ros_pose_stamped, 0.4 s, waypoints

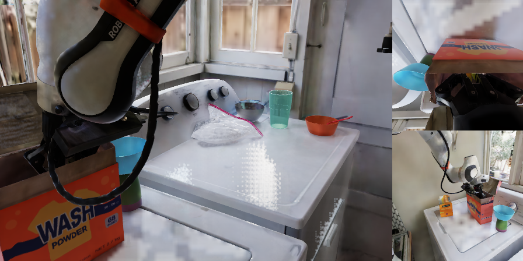R 636 163 152, 29 -1 -96, 5 100 0, 21. Camera 92 458 462, 58 -74 -34, -78 -62 0
pose: {position: {x: 0.6359, y: 0.1628, z: 0.1519}, orientation: {x: 0.025, y: 0.989, z: -0.003, w: 0.148}}
gripper: {position: 0.0212}

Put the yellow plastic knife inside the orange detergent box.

pose: {position: {x: 0.6404, y: 0.1631, z: 0.1507}, orientation: {x: 0.026, y: 0.989, z: -0.004, w: 0.148}}
gripper: {position: 0.0003}
